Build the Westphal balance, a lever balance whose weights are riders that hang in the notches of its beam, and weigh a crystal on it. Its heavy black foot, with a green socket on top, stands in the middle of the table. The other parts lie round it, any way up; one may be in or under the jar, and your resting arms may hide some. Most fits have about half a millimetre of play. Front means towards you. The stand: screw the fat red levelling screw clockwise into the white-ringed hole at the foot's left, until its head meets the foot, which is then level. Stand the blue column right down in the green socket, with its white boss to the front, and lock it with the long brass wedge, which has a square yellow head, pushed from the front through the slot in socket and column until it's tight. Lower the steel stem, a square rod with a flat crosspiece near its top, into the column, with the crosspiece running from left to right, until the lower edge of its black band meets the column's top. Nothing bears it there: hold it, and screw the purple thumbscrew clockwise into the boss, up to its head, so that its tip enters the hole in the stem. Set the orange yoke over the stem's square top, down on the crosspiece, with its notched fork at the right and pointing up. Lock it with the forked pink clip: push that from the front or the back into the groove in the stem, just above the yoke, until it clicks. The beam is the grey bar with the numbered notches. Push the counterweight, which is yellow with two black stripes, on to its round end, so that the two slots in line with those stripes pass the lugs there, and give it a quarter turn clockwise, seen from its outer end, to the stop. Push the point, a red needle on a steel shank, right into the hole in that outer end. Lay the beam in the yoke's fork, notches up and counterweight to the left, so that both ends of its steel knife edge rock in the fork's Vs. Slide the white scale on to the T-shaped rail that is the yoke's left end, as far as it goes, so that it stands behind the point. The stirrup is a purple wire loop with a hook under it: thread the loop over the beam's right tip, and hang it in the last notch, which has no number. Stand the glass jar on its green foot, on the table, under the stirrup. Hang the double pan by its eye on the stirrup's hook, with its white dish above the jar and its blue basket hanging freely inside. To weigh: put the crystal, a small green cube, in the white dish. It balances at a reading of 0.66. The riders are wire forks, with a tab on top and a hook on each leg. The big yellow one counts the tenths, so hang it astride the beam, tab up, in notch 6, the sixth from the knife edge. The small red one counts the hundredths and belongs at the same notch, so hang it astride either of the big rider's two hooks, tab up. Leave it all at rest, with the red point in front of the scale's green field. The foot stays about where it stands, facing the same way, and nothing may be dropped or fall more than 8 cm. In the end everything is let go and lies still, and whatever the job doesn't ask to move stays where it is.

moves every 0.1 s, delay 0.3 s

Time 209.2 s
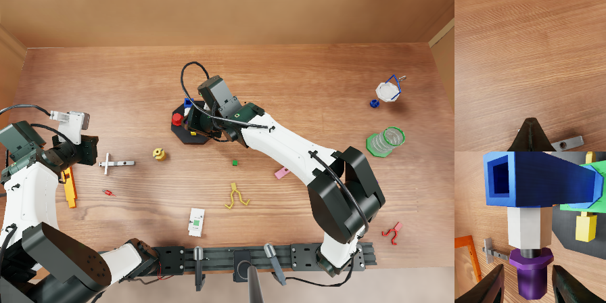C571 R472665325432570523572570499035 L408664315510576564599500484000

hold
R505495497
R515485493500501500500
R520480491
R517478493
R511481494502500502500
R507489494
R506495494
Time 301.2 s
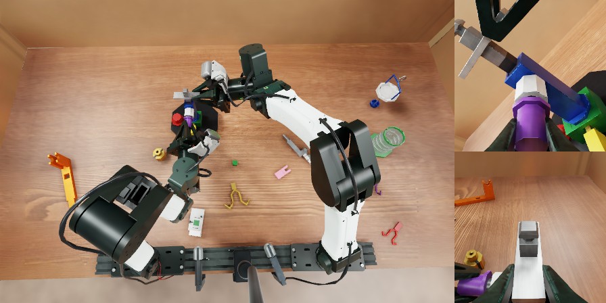C571 R477651341404528501501500600020 L472664328489510599562578499020

L502498502501499511490
L502499501501499506490
L502498501501499503490
L502499501
L500500500500500500490
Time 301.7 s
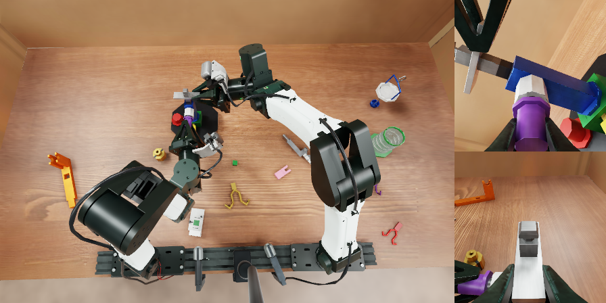C571 R477651341404528501501500600020 L472664328487507599541591499020

hold
hold
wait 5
L500500500500500500540
L500500500500500500540
L500500500500500500530
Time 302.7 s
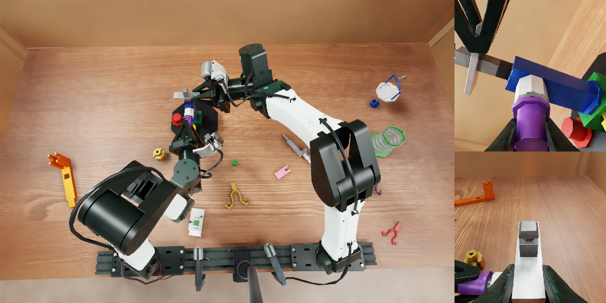C571 R477651341404528501501500600020 L472664328487507599539592499020

L500500500500500500507
hold
hold
hold
hold
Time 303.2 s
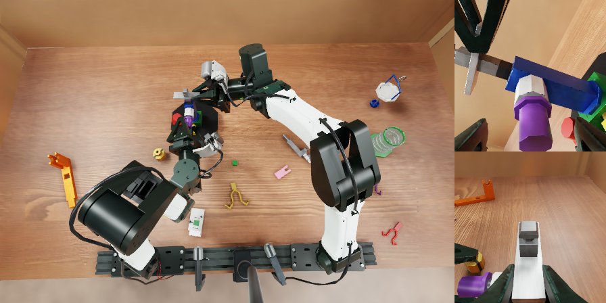C571 R477651341404528501501500600020 L472664328487507599539592499064

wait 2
L501500499498496491500
L501500498495491482500
L502494497496489470500
L500488498500487460500
L499488499502489454500
L500492500503492451500
L502493501503495450500
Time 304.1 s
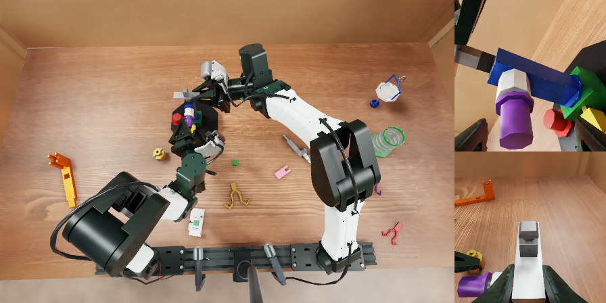C571 R477651341404528501501500600020 L472667327483519597550586492064

L504496502503498450500
L504497502502499451500
L504500501500501452500
L504503499499502452500
L504505497498502453500
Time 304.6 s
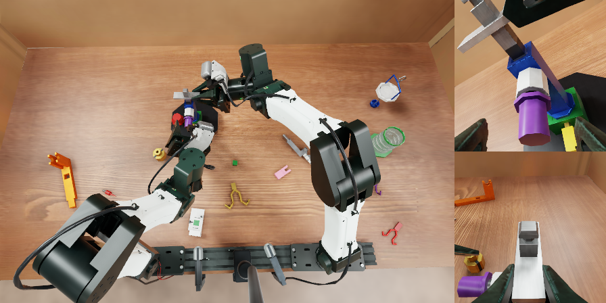C571 R477651341404528501501500600020 L472664327487526596589546500064

L504509495497502454500
L505508495497502453500
L504507494497502454500
L504509494496503454500
L504511493495503455500
